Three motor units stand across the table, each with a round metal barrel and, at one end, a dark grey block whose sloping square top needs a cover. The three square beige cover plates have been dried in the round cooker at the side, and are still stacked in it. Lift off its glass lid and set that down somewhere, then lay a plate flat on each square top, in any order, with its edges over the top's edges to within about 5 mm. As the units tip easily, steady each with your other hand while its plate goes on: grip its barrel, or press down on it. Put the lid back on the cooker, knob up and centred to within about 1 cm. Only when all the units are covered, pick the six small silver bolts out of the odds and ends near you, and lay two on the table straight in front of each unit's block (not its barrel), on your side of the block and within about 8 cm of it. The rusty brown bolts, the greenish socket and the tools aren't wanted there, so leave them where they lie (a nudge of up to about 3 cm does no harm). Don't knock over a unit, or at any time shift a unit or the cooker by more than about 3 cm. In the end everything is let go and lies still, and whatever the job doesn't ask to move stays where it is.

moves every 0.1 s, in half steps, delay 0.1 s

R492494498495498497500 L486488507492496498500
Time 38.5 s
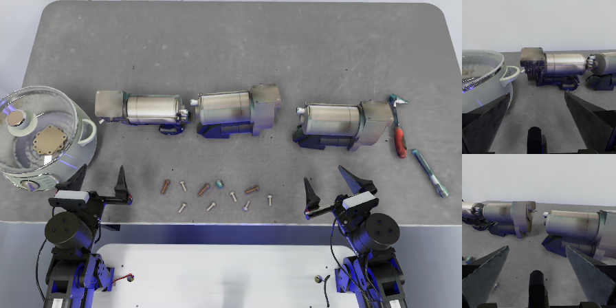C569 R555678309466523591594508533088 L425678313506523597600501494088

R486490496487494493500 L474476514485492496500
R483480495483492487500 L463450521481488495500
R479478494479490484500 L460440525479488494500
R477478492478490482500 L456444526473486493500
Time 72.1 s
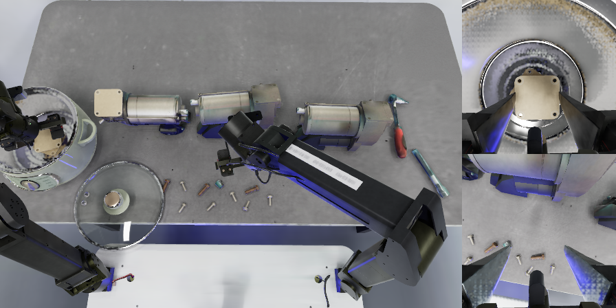C569 R512684319495596529598500518083 L378691339493596525596500527070

L541398494
L547414486
L548424482
L554442477499500502490
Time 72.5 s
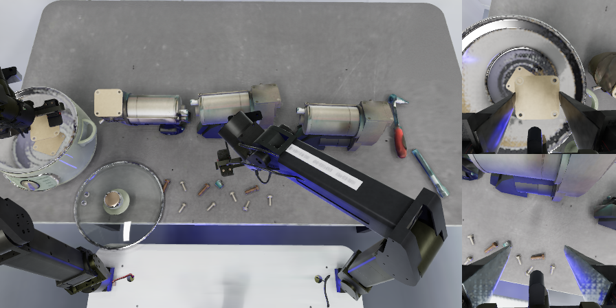C569 R512684319495596529598500518083 L387674339494596526597500525070

L556454476
L559468472
L562478471499500502490
L562488471
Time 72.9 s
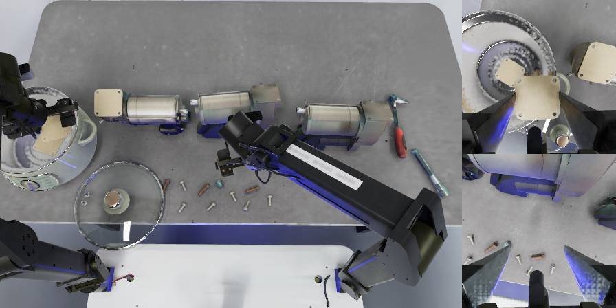C569 R512684319495596529598500518083 L399667334494597525597500523070

L561494473
L560504477
L561508481503498503490
L559512489
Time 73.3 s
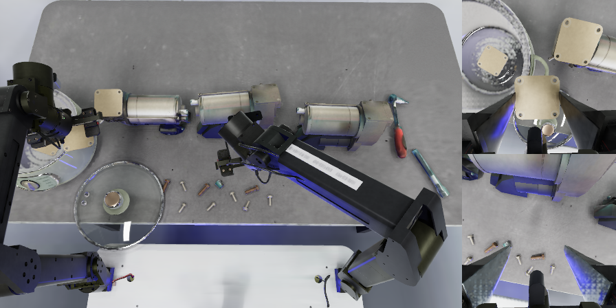C569 R512684319495596529598500518083 L413669329494597524598501522070

L557514495506498502490
L556518500506498502490
L555520504505498503490
L554524506505498503490
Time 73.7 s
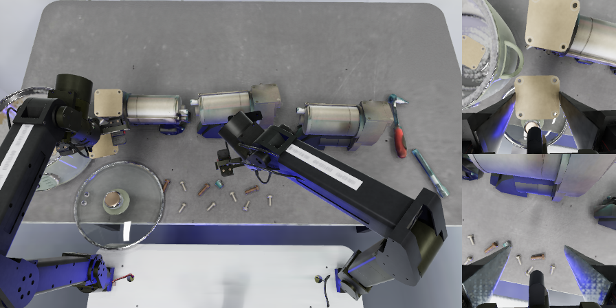C569 R512684319495596529598500518083 L425674327494597523598501520070

L553528510505498503490
L553530512506496502490
L552530514506496502490
L552530516506498502490
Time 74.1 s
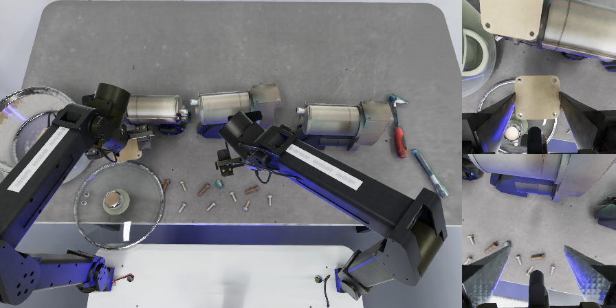C569 R512684319495596529598500518083 L437682327494597523598501519070

L551532518505498503490
L549532517505498503490
L549534517506498502490
L551534518506498502490
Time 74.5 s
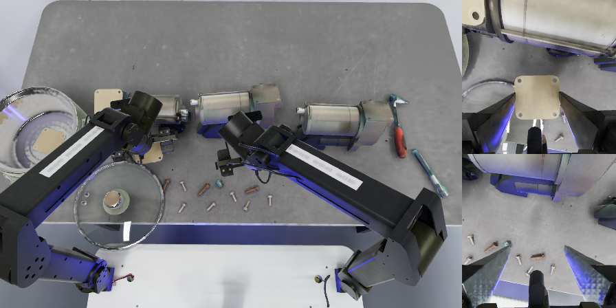C569 R512684319495596529598500518083 L448690328494597523598502518070

L551534520506498502490
L551532520506498502490
L550528522508498502490
L532512519508498502490
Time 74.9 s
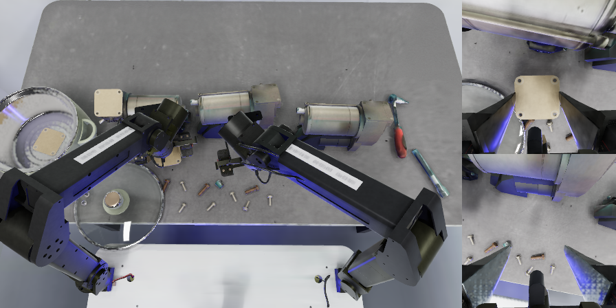C569 R512684319495596529598500518083 L459699329493597522598502518070

L520512518508498502490
L516516517506498502490
L518520517506498502490
L515514514
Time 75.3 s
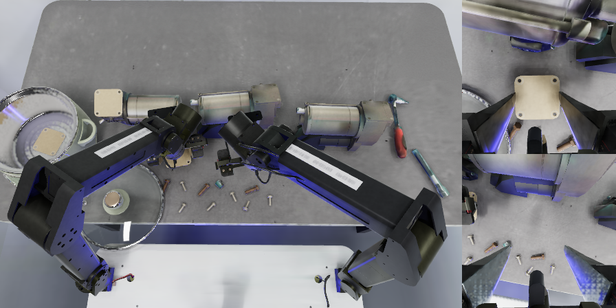C569 R512684319495596529598500518083 L464704330493597523598502518070

L507508514506498502490
L499506512506498502490
L497508512505498503490
L495508511
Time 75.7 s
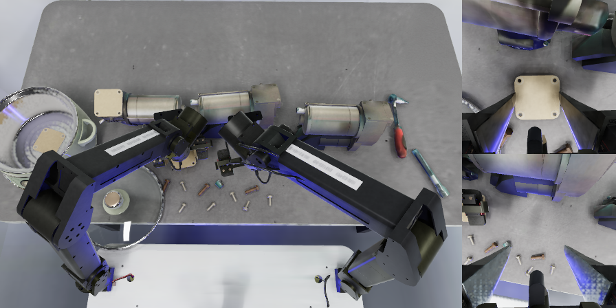C569 R512684319495596529598500518083 L466708331494597524598502518070

L493508511
L494508509
L495504509
L495500509
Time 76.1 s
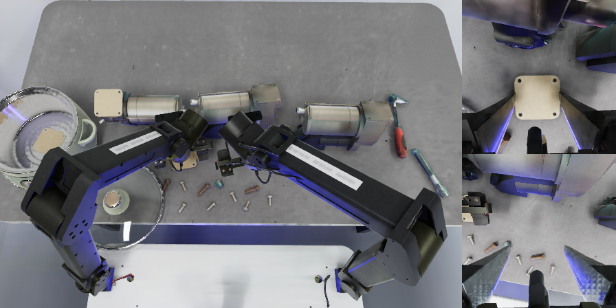C569 R512684319495596529598500518083 L466710331493597524598502518070

L495500509
L495500509504500501514
L495498509504500501512
L495498509504500501509
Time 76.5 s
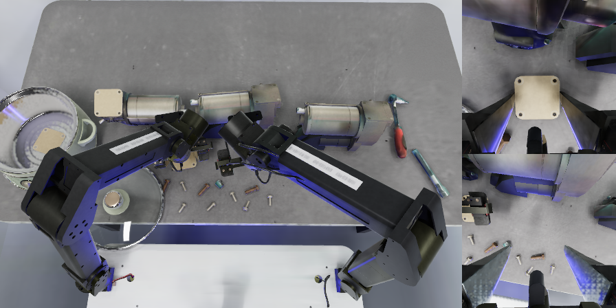C569 R512684319495596529598500518083 L466710331494597525598502518077

L495498503
L495498503
L496498501
L496498501
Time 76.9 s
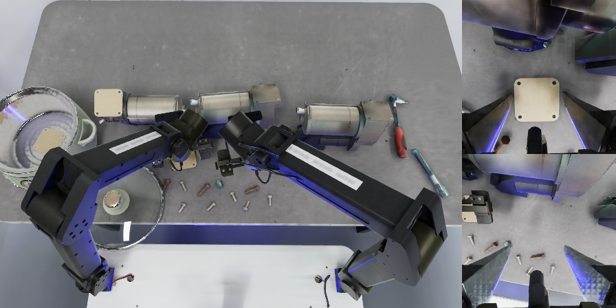C569 R512684319495596529598500518083 L466710332494596526598502518081

L496498501
hold
hold
hold
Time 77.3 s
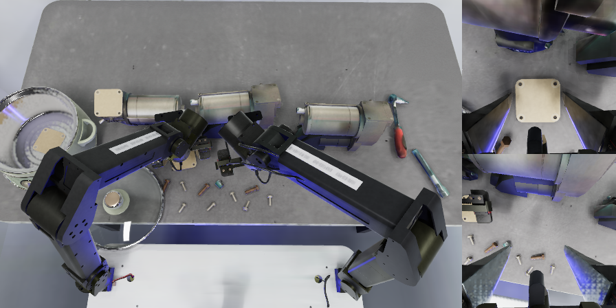C569 R512684319495596529598500518083 L466710332493596526598502518081

hold
L498480499
L498458499
L482442504501502498500
L465438505501506498500
L472460503498506499500
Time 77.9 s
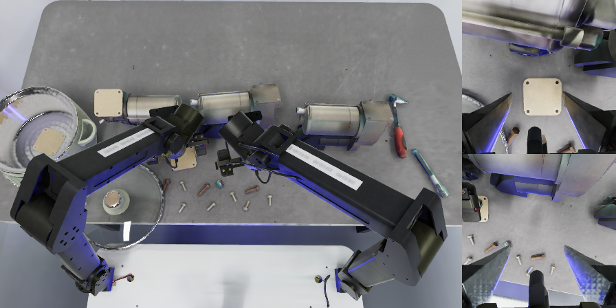C569 R512684319495596529598500518083 L462703332492596526598503518081

L475466502499510498500
L465464501499512496500
L451454506499512496500
L450454503499512498500
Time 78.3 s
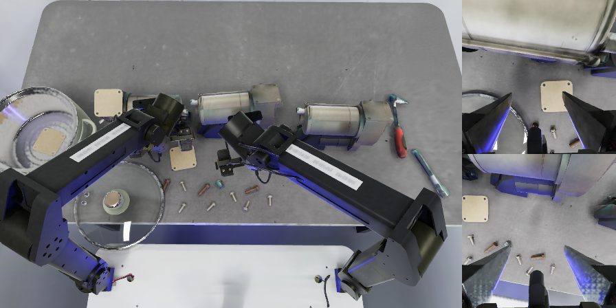C569 R512684319495596529598500518083 L454695333493596527599503514081

L452454502499514498500
L453452506499514496500
L455452507499514496500
L455454507499514496500
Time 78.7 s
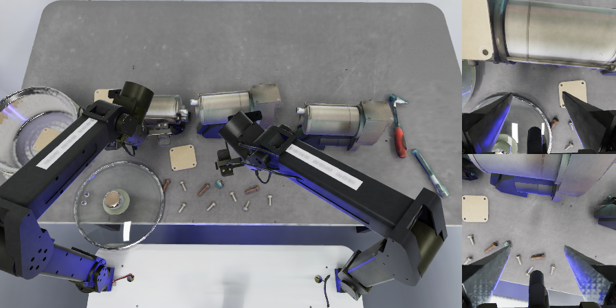C569 R512684319495596529598500518083 L442687334494596526600504508081

R491504502 L453454506500516494500
R480508505 L451454506502516494500
R466514510 L451456506502516494500
R459516514 L453458506501516496500
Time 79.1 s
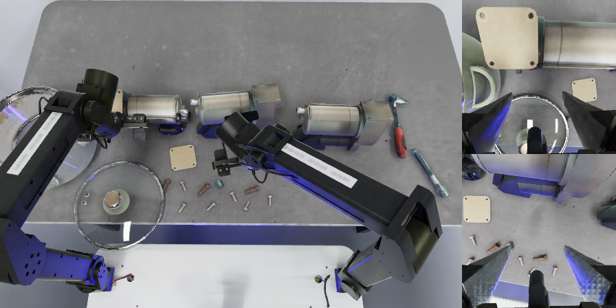C569 R510685319495596529598500519083 L431679335496596526600503502081

R455516515 L450460508501516496500
R455516513 L448462507502516494500
R455518513 L446466508502516494500
R457520513 L446472508502516494500
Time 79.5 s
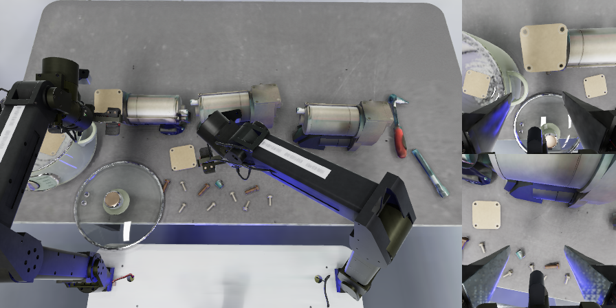C569 R501688322495596529598500519083 L418672336498597526600503495081

R457520513 L446478508502516494500
R455518513 L444482510502516494500
R455518513 L442490509502516494500
R458520511 L442496509503516495500
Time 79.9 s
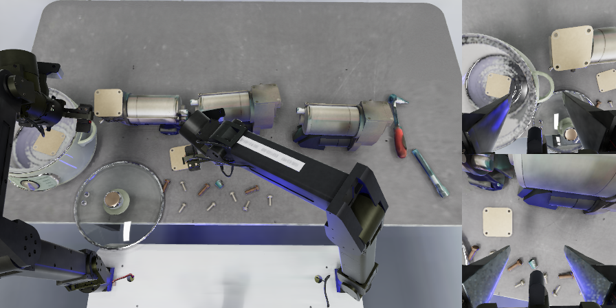C569 R492691324494595529598500519083 L404668337500597525599502489081

R461520513 L444504510503516495500
R460522510 L443510512504516493500
R460522510 L445518512504516493500
R460522510 L447524513506518493500
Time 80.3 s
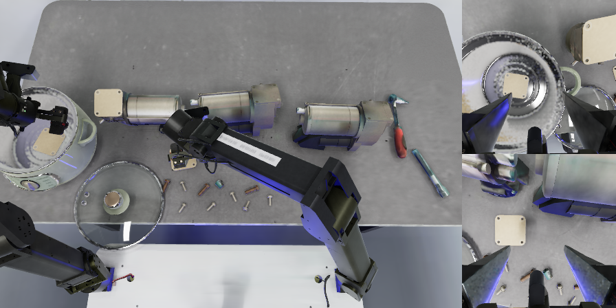C569 R482694327494595530598501519083 L391670337503597524598501482081

R462522511 L457536515505518495500
R464522509 L462542517507516496500
R480516505 L483528516507512496500
R484516504 L490526514508510494500
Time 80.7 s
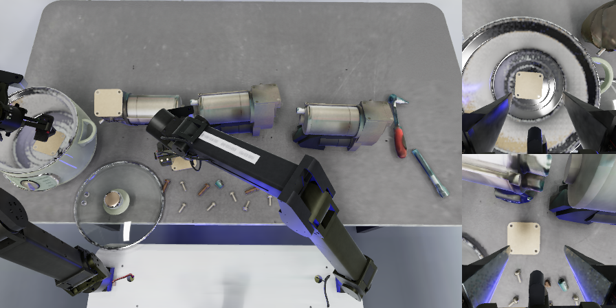C569 R474697329494595530598501519083 L381678338505597523597501474081

R482514506 L494528515508510494500
R481516503 L493532513506508493500
R487516501 L494524513505506495500
R493512502 L499518512505506495500
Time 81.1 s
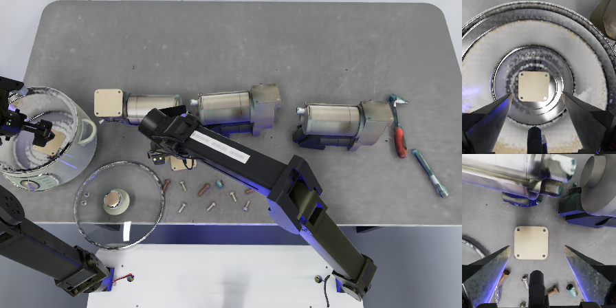C569 R470699331494595530598501519083 L378684338507597524596500471081

R496512501 L501516513506506493500
R496510501 L503514511506506493500
R496512499 L503512511506504493500
R498512499 L503512511505504495500
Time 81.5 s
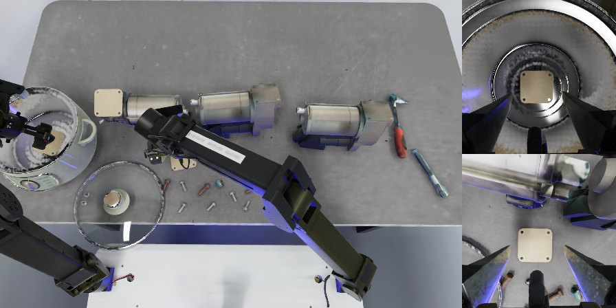C569 R468700331494595530598501519083 L376687338507597523595500468081

R498512499 L503512513505504495500
R500510500 L503510511506504493500
R502508499 L505504512506502493500
R504508499 L510500511506502493500
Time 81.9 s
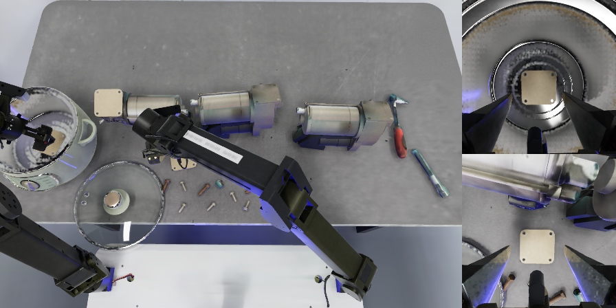C569 R467700332494595530598501519083 L375689338508597524595500467081

R504508499 L511498511506502493500
R504510499 L511498511506502493500
R505508497 L511498511505502495500
R503506497 L508500508
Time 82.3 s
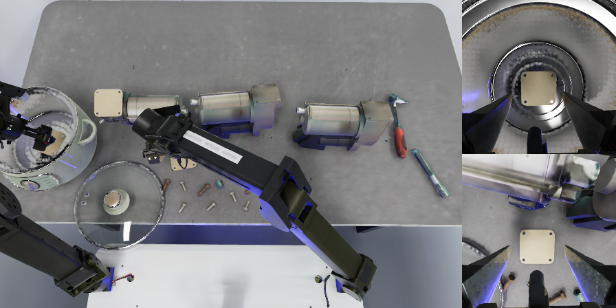C569 R467701332494595529598500519083 L375689338509597525594500467081

R502504499 L505500505
R502504501
hold
hold
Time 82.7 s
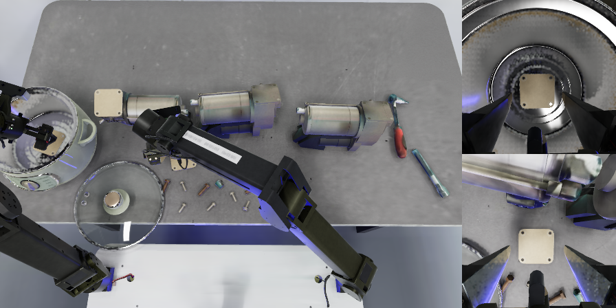C569 R467701331495596529598499518083 L376689339510596526594499467081

hold
R499516496 L500516500
R498530493 L500530500
R496530493 L500534500
R492516498 L499520502
R494512500 L499514502
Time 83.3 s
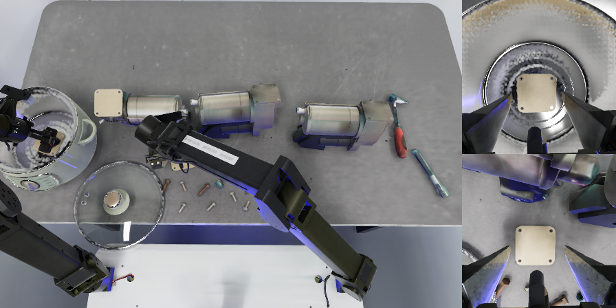C569 R468706330496596528598498519083 L376694339510596526594499466081

R496512501 L498516499
R496516499 L498518499
R496514501 L498516499
R496514501 L498514499
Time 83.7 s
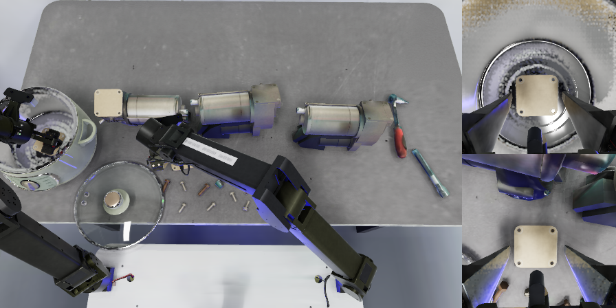C569 R467709330496596529598499518083 L376697339510596526594499466081

R496516501 L500516500
R496514501 L500514500
R498508499 L500508500
R499508498 L499504498
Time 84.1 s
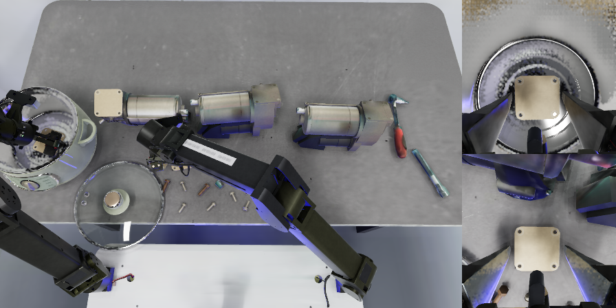C569 R467711330495595529598500518083 L376699339510596526594499466081

R501508498 L501504498
R501508498 L501504498
R501508498499500498472 L501504496498500499474
R501508498499500498472 L501504496498500499474
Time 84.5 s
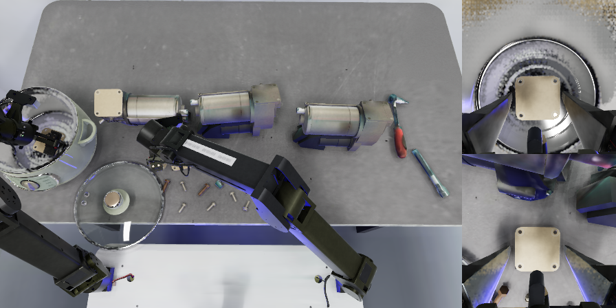C569 R467711330495595530598500518077 L376699340510596527594500466076

R505508497499500498484 L501504496498500499485
R505506497499500498487 L501504496498500499486
R505506497499500498487 L501504496498500499486
R505506497499500498487 L501504496
